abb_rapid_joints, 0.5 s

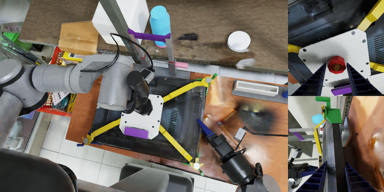R joints 7 -20 -10 -57 -129 76 -133, 282 -215 81, 75 66 -8, -6 -6 -100, 40. L joints -73 29 -66 -102 69 93 23, 287 0 166, 1 -2 -100, -34 -94 1, 50. Camera 179 -173 854, 22 23 -95, 18 -96 -20
T_ROB_R: MoveAbsJ [6.8,-19.7,-9.6,-57.1,-128.6,75.6,-133.2], vmax, fine, tool0;
T_ROB_R: g_MoveTo 40.3;
T_ROB_L: MoveAbsJ [-72.9,28.9,-66.2,-101.8,69.1,93.0,22.8], vmax, fine, tool0;
T_ROB_L: g_MoveTo 49.5;

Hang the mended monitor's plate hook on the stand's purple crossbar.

T_ROB_R: g_MoveTo 0.0;
T_ROB_L: MoveAbsJ [-68.2,29.6,-61.8,-104.2,66.6,94.5,-33.7], vmax, fine, tool0;
T_ROB_L: g_MoveTo 50.3;
